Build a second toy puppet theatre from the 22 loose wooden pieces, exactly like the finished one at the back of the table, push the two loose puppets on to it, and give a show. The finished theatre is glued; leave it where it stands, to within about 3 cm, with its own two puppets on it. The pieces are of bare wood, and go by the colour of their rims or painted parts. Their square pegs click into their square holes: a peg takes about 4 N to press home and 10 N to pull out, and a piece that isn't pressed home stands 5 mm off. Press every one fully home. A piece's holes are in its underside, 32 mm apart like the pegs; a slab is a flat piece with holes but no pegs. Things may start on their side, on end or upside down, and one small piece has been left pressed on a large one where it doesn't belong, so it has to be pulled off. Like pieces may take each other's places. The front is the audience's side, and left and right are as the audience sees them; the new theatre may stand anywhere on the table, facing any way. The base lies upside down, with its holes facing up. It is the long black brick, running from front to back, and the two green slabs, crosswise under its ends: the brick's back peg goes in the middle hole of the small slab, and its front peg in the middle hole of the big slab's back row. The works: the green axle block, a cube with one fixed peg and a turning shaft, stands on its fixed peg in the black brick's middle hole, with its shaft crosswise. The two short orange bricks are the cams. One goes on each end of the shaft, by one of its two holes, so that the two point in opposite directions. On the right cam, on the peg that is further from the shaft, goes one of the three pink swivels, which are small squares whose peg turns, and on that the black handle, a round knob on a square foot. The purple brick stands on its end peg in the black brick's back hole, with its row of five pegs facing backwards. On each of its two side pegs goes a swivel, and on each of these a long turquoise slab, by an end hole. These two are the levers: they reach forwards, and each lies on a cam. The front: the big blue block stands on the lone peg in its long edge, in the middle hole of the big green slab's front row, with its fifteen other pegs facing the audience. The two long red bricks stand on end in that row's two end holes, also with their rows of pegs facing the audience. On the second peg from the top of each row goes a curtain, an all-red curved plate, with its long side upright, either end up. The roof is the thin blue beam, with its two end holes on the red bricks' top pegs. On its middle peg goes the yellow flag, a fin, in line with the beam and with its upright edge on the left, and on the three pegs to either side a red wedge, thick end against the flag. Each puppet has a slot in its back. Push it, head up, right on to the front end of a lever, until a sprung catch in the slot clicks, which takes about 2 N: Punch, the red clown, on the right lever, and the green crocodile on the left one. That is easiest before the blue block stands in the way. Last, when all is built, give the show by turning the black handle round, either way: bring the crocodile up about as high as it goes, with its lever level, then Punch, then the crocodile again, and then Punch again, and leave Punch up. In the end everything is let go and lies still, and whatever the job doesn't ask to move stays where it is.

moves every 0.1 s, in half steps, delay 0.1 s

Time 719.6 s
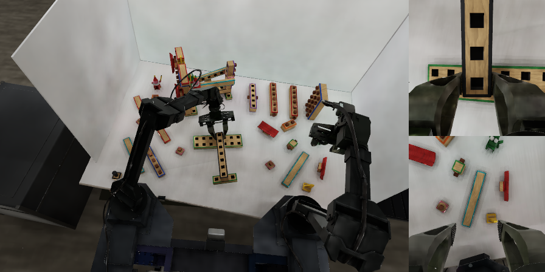C560 R601687345506598517407499538055 L516732380521588458402519492031

R503510505 L486524493492500502490
R505510503 L486522491492500502490
R505512503497504503500 L486522493492500502490
R505512503495504503500 L488520494492500502490
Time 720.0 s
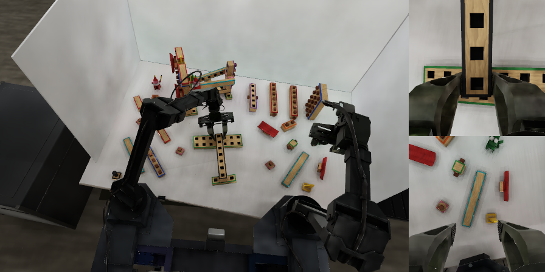C560 R601687345506598517407499538055 L516734379520588457402518492031

R505512503497504503500 L488520494492500502490
R505512505 L486520495492500502490
R505510503 L488522494492500502490
R505512503495504503500 L489520496494500501490
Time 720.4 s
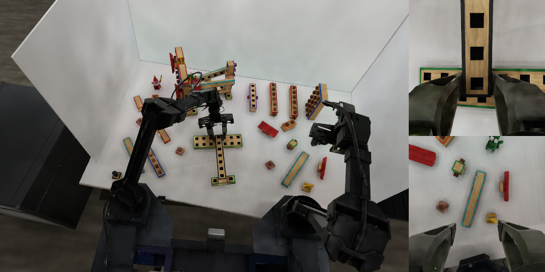C560 R601687345506598517407499538055 L516736379519587455402518492031

R505510505 L489518498
R506514501495504503500 L489518496
R505512503 L491520498
R505512503497504503500 L491518496
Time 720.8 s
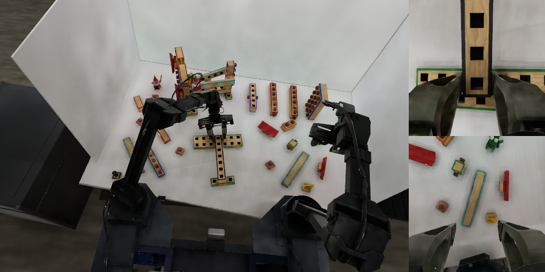C560 R601687345506598517407499538055 L515737379519587455402517493031

R505510503 L491516496
R503510503 L490520494
R505510503 L491516496
R505512503495502503500 L490518494
